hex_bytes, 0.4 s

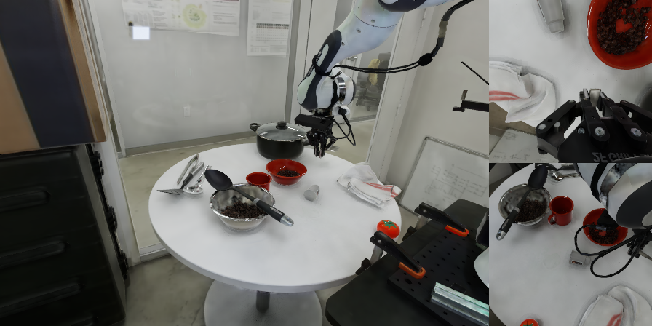R 304 415 940, 5 100 3, -68 1 73, 16. Camera 520, 0 44 90, 100 -1 0

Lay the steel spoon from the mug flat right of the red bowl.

8938179B58007347FAFFE
